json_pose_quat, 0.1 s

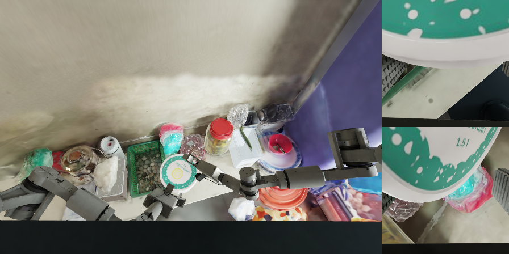R 411 1 189, 59 58 -56, 14 61 78, 79. L 296 82 135, 52 -13 -84, -44 -89 -13, 81. Base. Head 0 54. Camera 61 1 943, 58 0 -81, 0 -100 1
{"right": {"position": [0.411, 0.001, 0.189], "rotation": [0.254, 0.195, 0.862, 0.393], "gripper": 0.079}, "left": {"position": [0.296, 0.082, 0.135], "rotation": [0.000, -0.931, 0.237, -0.279], "gripper": 0.081}, "base": [0.000, 0.000, 0.000], "head": [0.001, 0.947]}

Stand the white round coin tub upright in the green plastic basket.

{"right": {"position": [0.413, 0.010, 0.187], "rotation": [0.245, 0.183, 0.866, 0.396], "gripper": 0.080}, "left": {"position": [0.297, 0.087, 0.135], "rotation": [0.004, -0.934, 0.224, -0.278], "gripper": 0.080}, "head": [0.000, 0.946]}
